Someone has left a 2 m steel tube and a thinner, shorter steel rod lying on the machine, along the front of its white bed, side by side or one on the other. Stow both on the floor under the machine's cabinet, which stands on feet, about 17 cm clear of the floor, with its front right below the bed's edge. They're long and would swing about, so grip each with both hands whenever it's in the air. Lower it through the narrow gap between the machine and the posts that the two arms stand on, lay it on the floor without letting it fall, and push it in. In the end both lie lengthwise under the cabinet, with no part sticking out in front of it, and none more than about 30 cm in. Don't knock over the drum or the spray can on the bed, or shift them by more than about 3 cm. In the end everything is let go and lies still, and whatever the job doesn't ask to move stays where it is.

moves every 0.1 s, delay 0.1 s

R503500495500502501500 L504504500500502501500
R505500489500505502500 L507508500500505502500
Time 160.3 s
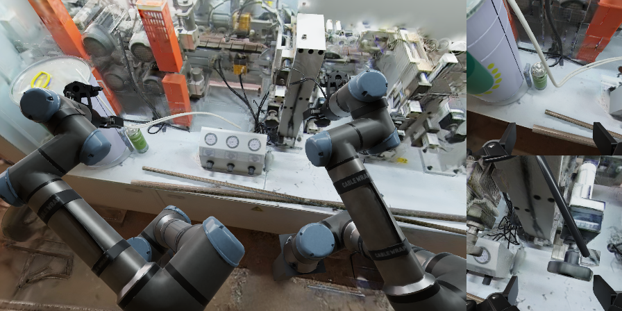C558 R576672399496590544600500509087 L393666385495587549599500510087

R508500484500507502500 L511512499499507503500
R510500480499509503500 L513515499499509503500
R510500479499509503500 L514516499499509503500
R511501478499509503500 L514516499499509504500
R510501480500508503500 L513515499500509503500
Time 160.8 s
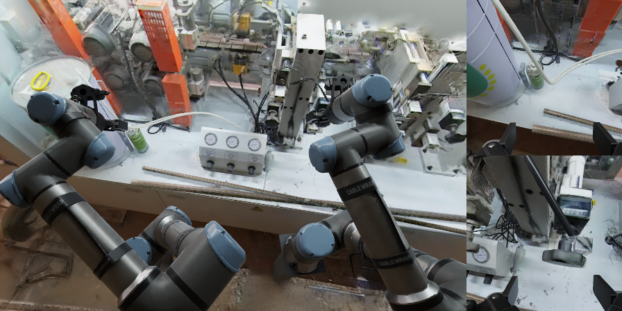C558 R579672394497590544600503501087 L396670384496587549600503502087

R510502480500509503500 L513515499500509503500
R511503480500509503500 L514515499500509503500
R511504480500509503500 L515516500499509504500
R512505480499509503500 L515516500499509504500
R513505479499509503500 L515516499499510504500
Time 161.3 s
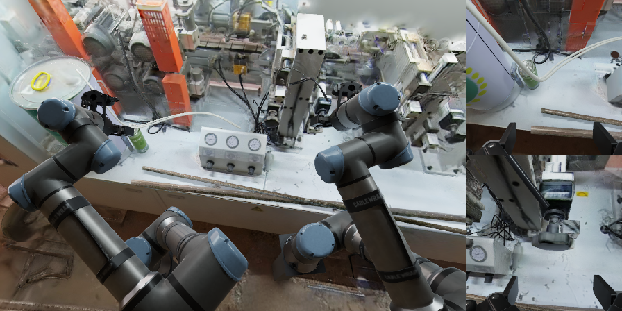C558 R582672388498590544599506491087 L400675384498587549600507493087

R513506479499510503500 L515516499499510504500
R512505481499509503500 L514515499499509503500
R512506482500509503500 L514515499499509503500
R513507482500509503500 L514515499500509503500
R513509482500509503500 L515516499500509504500
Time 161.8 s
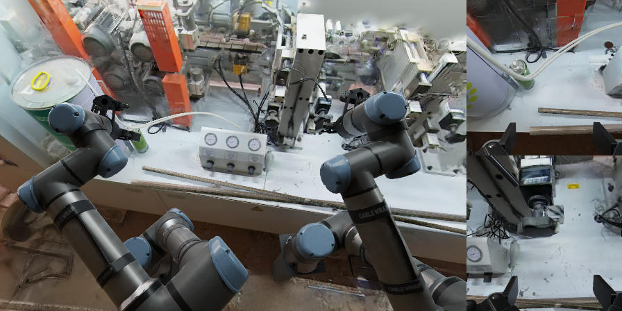C558 R586674382500590544598509482087 L404679384499588548598510483087

R514509482500510503500 L515516499500509504500
R514510482499510504500 L515516499499510504500
R514510482499510504500 L515516499499510504500
R513509483499509503500 L514515499499509503500
R513510484499509503500 L514515499499509503500
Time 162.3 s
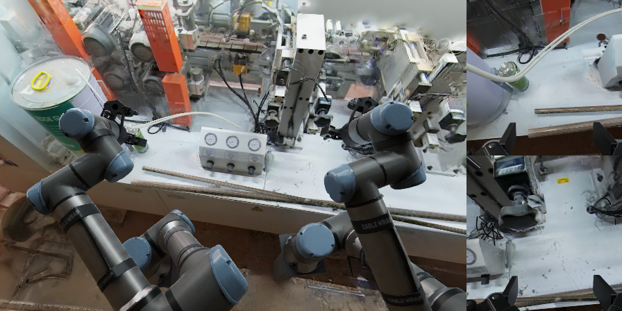C558 R590677377501590543595513472087 L409684384501588548596514474087

R513511484500509503500 L515515500499509503500
R514512484500509503500 L515515500500509504500
R514513484500509504500 L515516500500509504500
R514513484500509504500 L516516499500509504500
R514513484499510504500 L516516499499510504500
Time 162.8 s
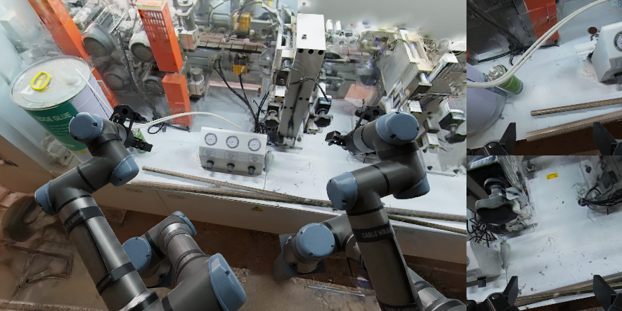C558 R594680372502590543592515463087 L413689384502588547592517465087

R513512486500509503500 L514514499499509503500
R513512486499509503500 L514514499499509503500
R513513486500509503500 L514515499499509503500
R513514486500509503500 L515515499499509504500
R514515487500509503500 L515516499499510504500
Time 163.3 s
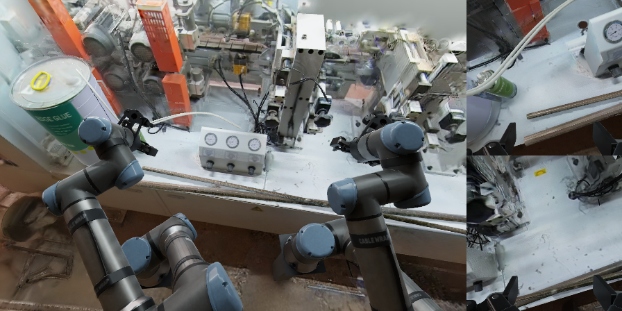C558 R598684368503591542587518455087 L417693383503589546588520456087

R514515487500510504500 L516516499499510504500
R514515487499510504500 L516516499500510504500
R513514488499509504500 L514515499500509503500
R513514488499509503500 L514515499500509503500
R513514488500509503500 L514515499499509503500
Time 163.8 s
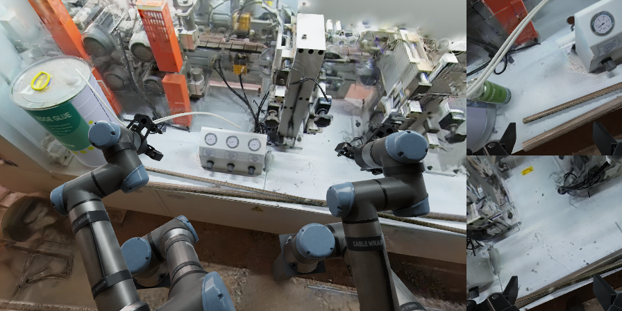C558 R602688364504591541582521446087 L422698383504589545582523448087

R513515488500509503500 L515516499499509504500
R513516488500509503500 L515516499499509504500
R514517489500509504500 L515517499499509504500
R514517489500510504500 L515517499499510504500
R513515490500509503500 L514515500499509503500
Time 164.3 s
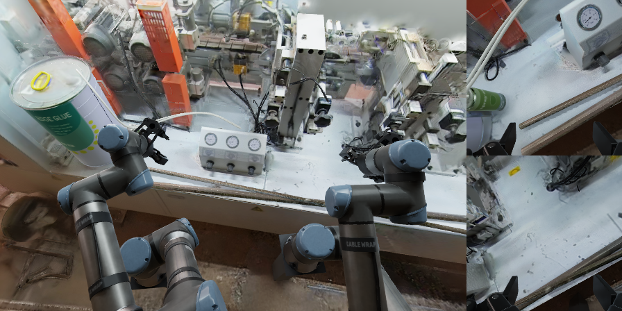C558 R606693360505591541575524439087 L426702383505590544576525440087

R513516490500509503500 L514515500499509503500
R513516490499509503500 L514515500499509503500
R513517490499509503500 L515516499499509503500
R513517490499509503500 L515516499499509504500
R513518490499509504500 L515517499499510504500
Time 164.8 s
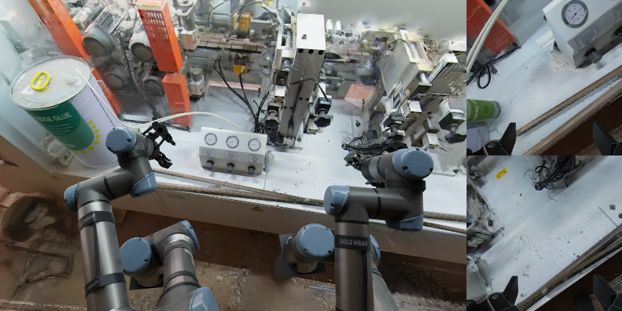C558 R610698357506592540568525432087 L430706383506590543569527433087

R514518490500509504500 L515517499499510504500
R512517491500509503500 L514515499500509503500
R513517492500509503494 L514515499500509503494
R512518492500509503494 L514516499500509503494
R513518492500509503494 L515516499499509503494
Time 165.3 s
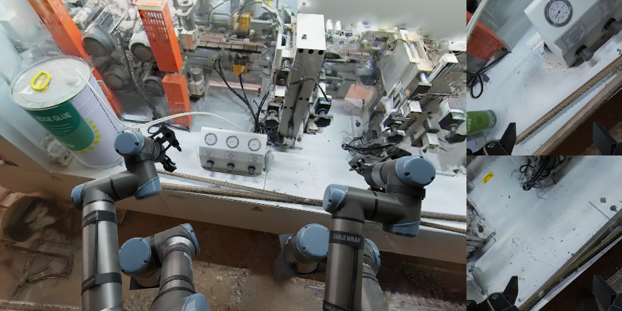C558 R614703354506592539561528426087 L435711382507590542561529427087

R513519492499509504490 L515517499499509504490
R514519492499509504500 L515517499499510504500
R514519492499510504500 L515517499499510504500
R512518492500509503500 L514516499499509503500
R512518493500509503490 L514516499499509503491
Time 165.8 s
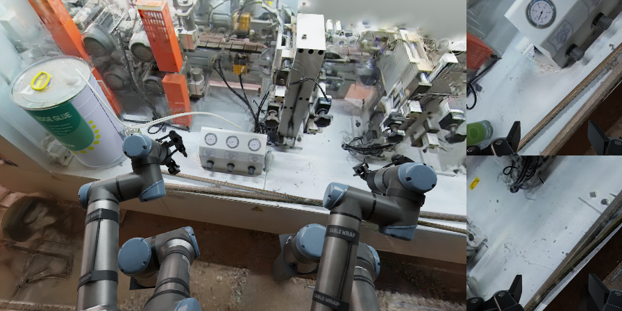C558 R618708352507592538552529420077 L439716382508591541552531421077

R512518493500509503492 L514516499499509503492
R513519493500509503492 L514516499499509504492
R513519493499509503492 L514517499499509504492
R513520493499509504500 L514517499499509504500
R513520493499510504500 L515517499499510504500
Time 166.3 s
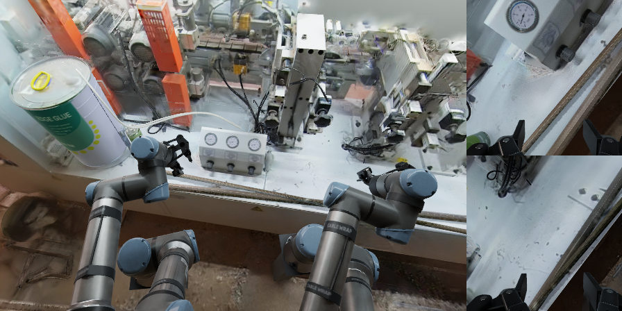C558 R622714349508593537544530415069 L443720382508592539544532416069

R512518493499509503500 L513516499499509503500
R512518493500509503488 L513516499499509503488
R512519494500509503488 L513516499500509503488
R512520494500509503488 L514517499500509503488
R513520494500509504490 L514517499500509504490
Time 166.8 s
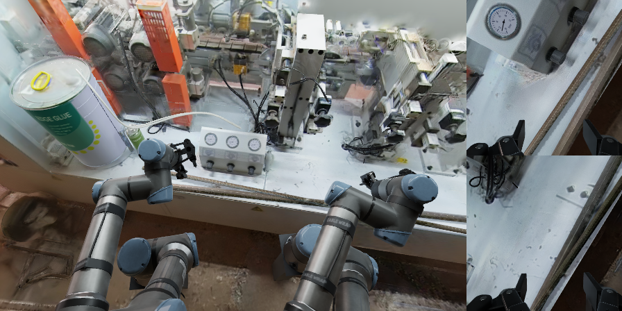C558 R625719347508593536534531411062 L447725382508592538535533412061

R513520494500510504495 L514517499499510504500
R513520494499510504500 L514518499499510504500
R511519494499509503500 L513516499499509503500
R511519494499509503488 L513516499499509503488
R511520494500509503488 L513517498499509503488
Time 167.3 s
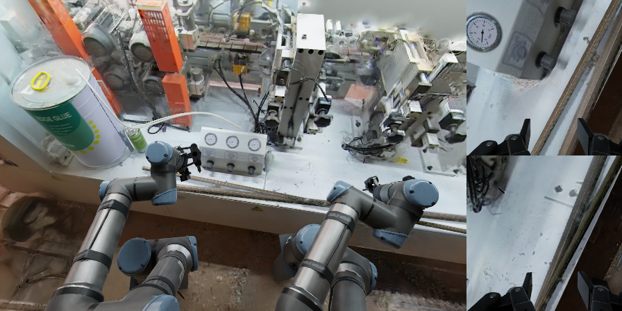C558 R629725346508593535524532408057 L451730381509593536525533409057

R512520495500509503488 L513517498499509504488
R512521495500509504490 L513518498499509504490
R513521495500510504495 L513518498499510504500
R513521495500510504500 L513518499499510504500
R511519495499509503500 L512517499499509503500
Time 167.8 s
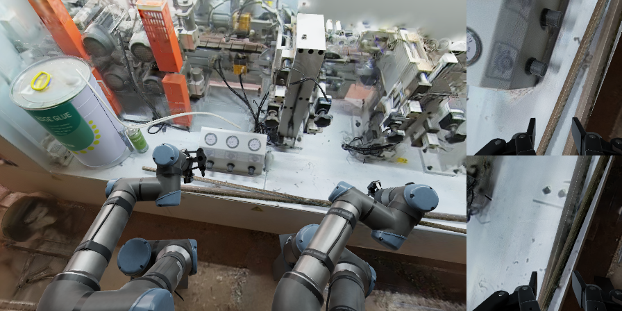C558 R633731344508594534514532406045 L455735381508593535514533407045

R511519495499509503488 L512517499499509503488
R511520496499509503488 L512517499500509503488
R511521496500509503488 L512518498500509504488
R512521496500509504490 L512519498500509504490
R512521496500509504495 L512519498499509504500
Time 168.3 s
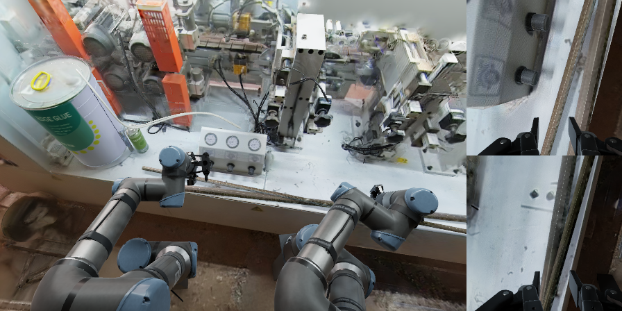C558 R636737343508594532504532405033 L459740381508594533504533406033

R511520496500509504500 L511518498499509503500
R510519496500509503500 L511517499499509503500
R508515497500507502500 L508513499499507502500
R507514497499506502500 L507512499499506502500
R506513498499506502500 L506511499500506502500
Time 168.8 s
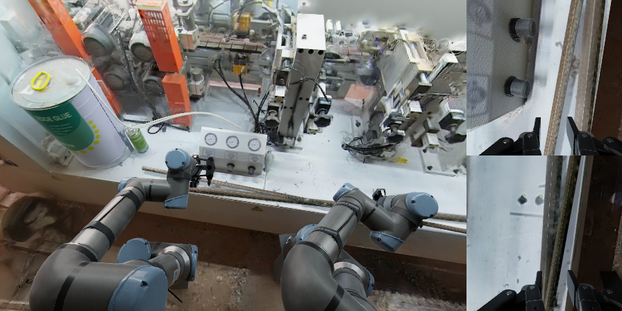C558 R639742342508594532495532405033 L462745380508594532495532406033

R506513498499505502500 L506511499500506502500
R506512498500505502500 L506511499500505502500
R506511498500505502500 L505511499500505502500
R505511498500505502500 L505510499499504502500
R505510499500504502500 L504509499499504502500
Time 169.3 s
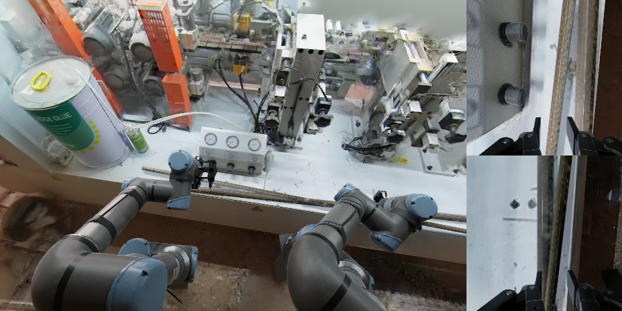C558 R641746341508595531489532406033 L463748380508595531490532406033

R504509499500504501500 L504508499499504502500
R504508499500503501500 L504507499500504502500
R503507499500503501500 L503507499500503501500
R503507499500503501500 L503506499500503501500
R503506499500503501500 L502506499
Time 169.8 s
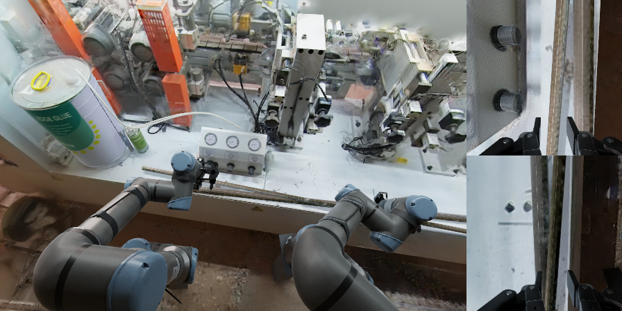C558 R642748341508595530486531406033 L464750380508595531486532406033

R502505500 L502505499500502501500
R502505500 L502505499
R502504500500502501500 L502504499500502501500
R502504499 L502504499
R502504499 L502504499500502501500
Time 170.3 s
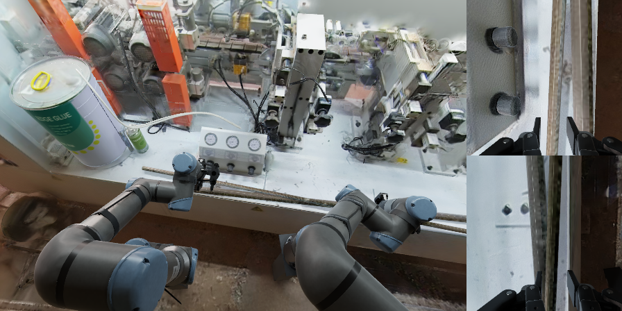C558 R643750340508595530483531406033 L465751380508595531484531407033

R502504499500502501500 L502504499
R502504500 L502504499500502501500
R502504500 L502504500
R501504500500502501500 L502504500499502501500
R501504500 L502504500
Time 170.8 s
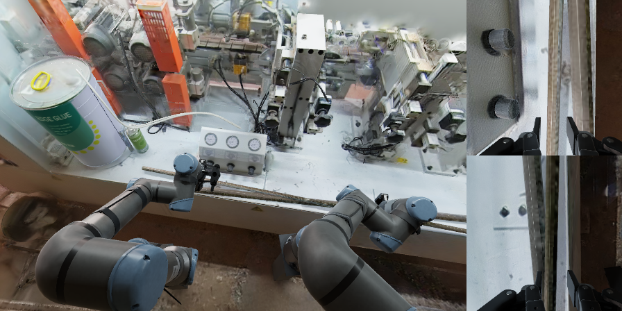C558 R644751340508595530482531407033 L466752380507595530482531407033

R501504500 L502504500499502501500
R501503500 L501502500
R501503500
hold
hold
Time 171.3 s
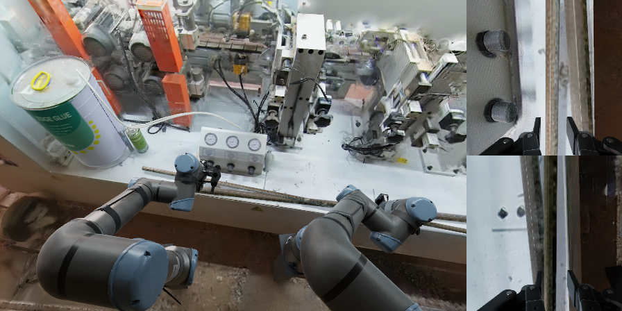C558 R644752340507595530481531407033 L466753380507595529480530407033

hold
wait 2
R500502501 L501504501
R500504503 L501508502
R500506504 L501511504
R501507505 L501514504
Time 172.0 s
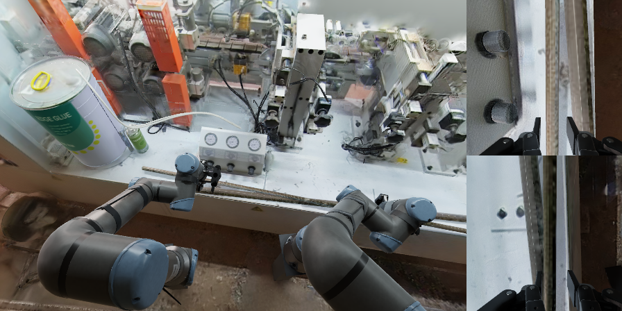C558 R644753341507595530480531407033 L466754380507595530480530407034

R501508506 L501516504
R501508506 L501517503
R501508506 L500516503
R501509505 L500514502
R501510505 L500511502
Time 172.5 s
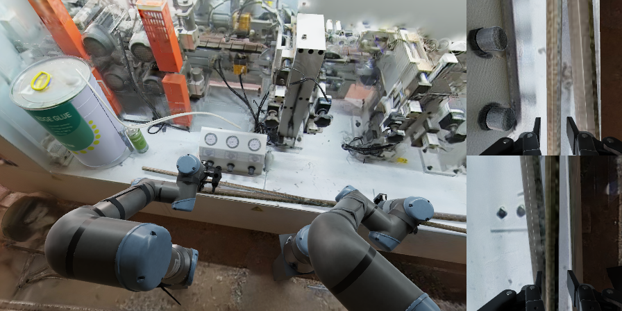C558 R644755342507595530480531407033 L466759382507595530480530407034

R501510504 L500509502
R501510504 L500507501
R501510504 L500506501
R501509503 L500506500
R500508503 L500505500
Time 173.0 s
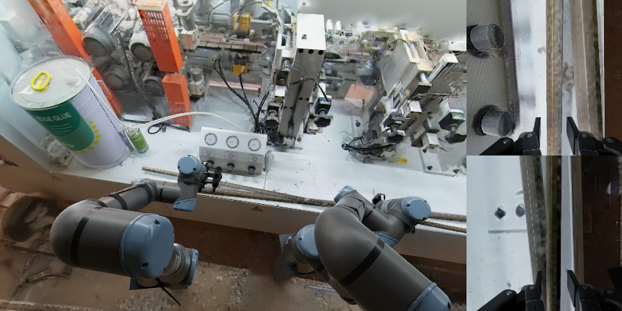C558 R645758343507595530480531407033 L467761382507595530480530407034

R500507502 L500505500
R500506502 L500505500
R501506502 L500504500
R501505502 L500504500
R501505502 L500503500
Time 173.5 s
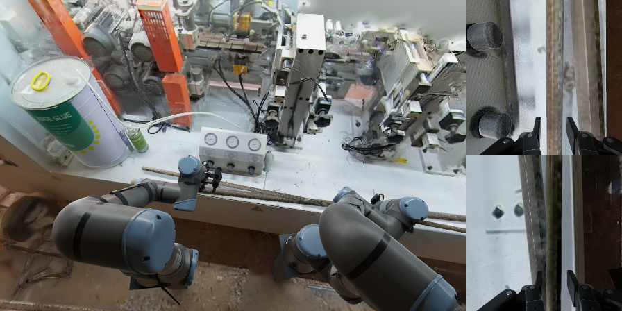C558 R645760344507595530480531407033 L467762383507595530480530407034

R500504502 L500503500
R500504502 L500503499
R500503501 L500503499
R500503501 L500503499
R500503501 L500503500
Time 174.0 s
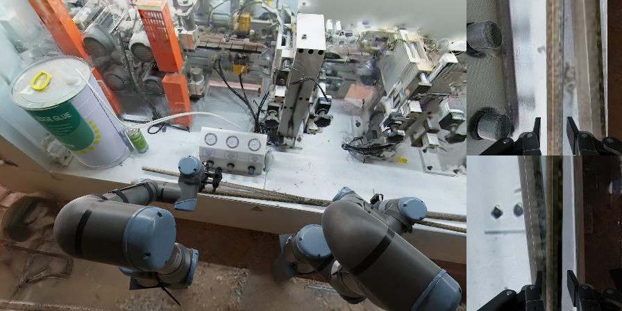C558 R645761344507595530480531407033 L467763383507595530480530407034

R501503501 L500504500
R501503501 L500504500
R501503501 L500504500
R500504501 L500504500
R500503501 L500504500
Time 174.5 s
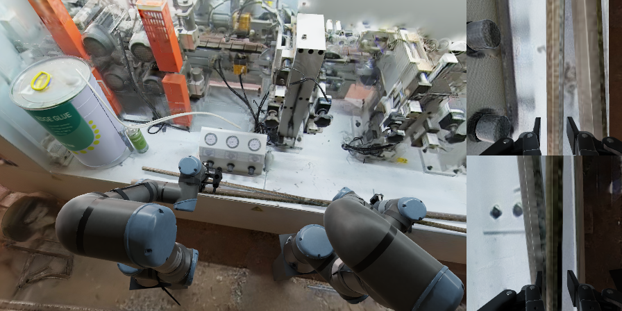C558 R645762345507595530480531407033 L467764383507595530480530407034

R500503501 L500503500
R500502501 L500503499
R500502501500500500466 L500503499500499500466
R500501501500500500466 L500502499500499500466
R500501501500500500466 L500502499500499500466
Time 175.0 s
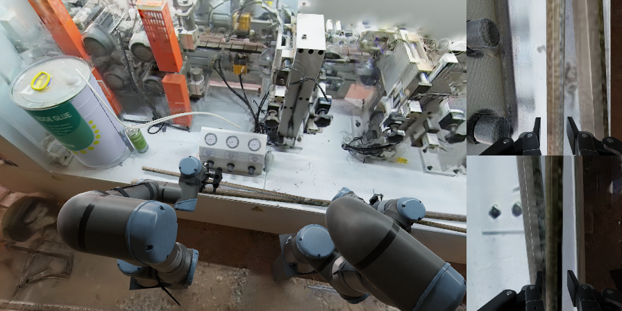C558 R645763345507595530480531407033 L467764383507595530480530407034

hold
R500500501500500500476 L500501499500500499478
R500500500499500500481 L500501499500500499481
R500500500499500500481 L500501499500500500481
R500500500499500500481 L500501499500500500481
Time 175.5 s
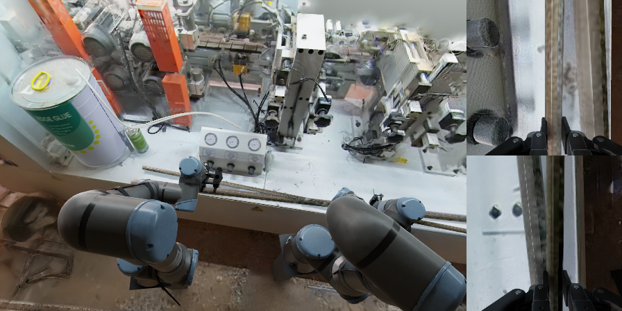C558 R645763345507595530480531407018 L467765383507595530480531407019

hold
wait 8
R503489495502500500490 L502489494501500499490
R506478491503499500490 L505477489503499499490
R511477489504499499490 L510476486504499499490
R516479490504499499490 L515479486504499499490
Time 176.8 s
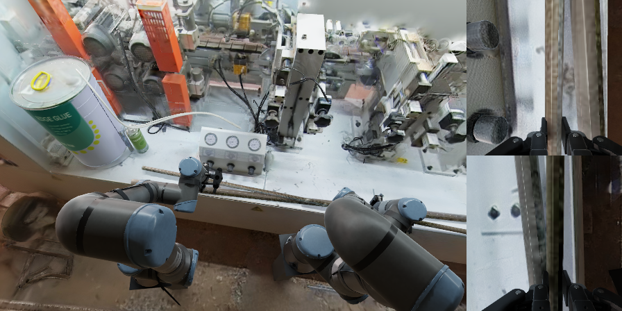C558 R646761344507595531480532407018 L468762382507595531480532407019

R519486491503499499490 L517485486503499499490
R520490491503499499490 L519490487
R519494492 L518493488502500500490
R520496492 L519495489
R521497493 L520497489502500500490
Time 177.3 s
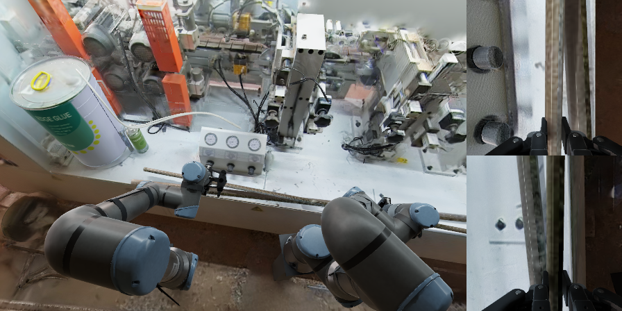C558 R651758340507594534481534408018 L473758377507594533481534408019

R522498493502499500490 L521498489
R522499493 L521498489503499499490
R521499493 L520498490
R521499493 L520498490
R521500493502499500490 L520499489
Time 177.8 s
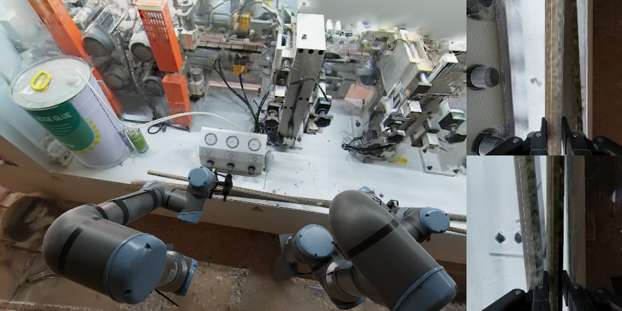C558 R657758338507593535482536408018 L478758374507593535482536408019

R522500492 L521500489
R522501492 L521500489502499500490
R521500493 L520500490
R521500493502500499490 L520500490
R522500493 L521499490
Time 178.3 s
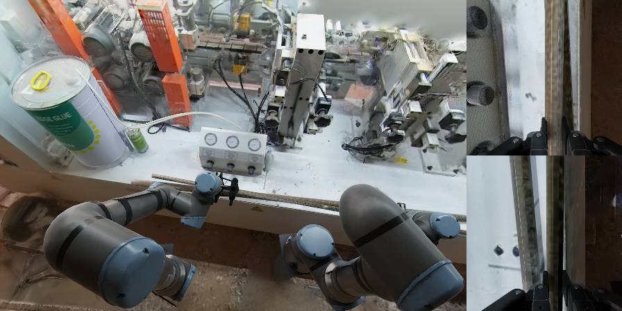C558 R663758335507593536482537409018 L484759370507593536482537409019

R522500493 L521499490
R523500493502499499490 L522499489502500499490
R522500494 L521500490
R522500494 L521500490
R522500493 L521500490502499499490
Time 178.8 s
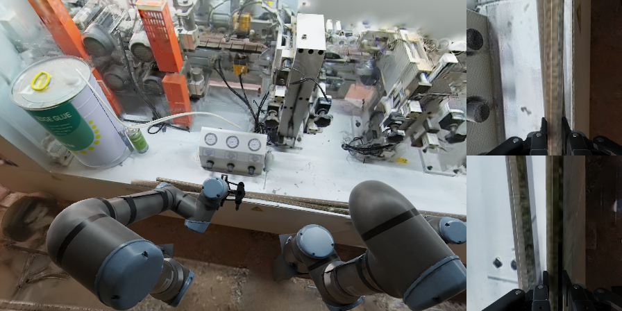C558 R669759333507592538483538409018 L490759366507593537483538409019

R522501493 L521500490
R523501492502499500490 L522499490
R521501493 L521499491
R521500493 L521499490502499500490
R522500493 L521500490
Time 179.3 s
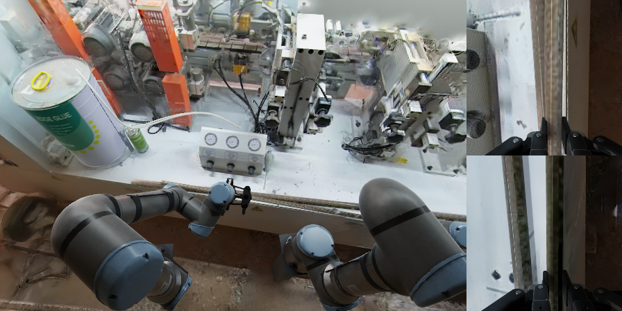C558 R676759330507592539483539410018 L496759363507592538484539409019

R522500493 L521500489
R522500493501499499490 L522500489
R521500493 L520500490502500499490
R521501493502499499490 L520500490
R521501493 L521501490502499499490
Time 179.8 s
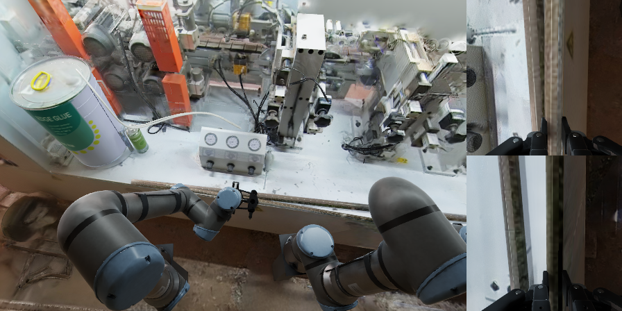C558 R682760328507592540484540410018 L502760359507592540484540410019

R522501492 L522501490
R523501492 L522501489
R521501492502499500490 L521501490502499500490
R521503492 L520502489
R520504492 L520503489503499500490
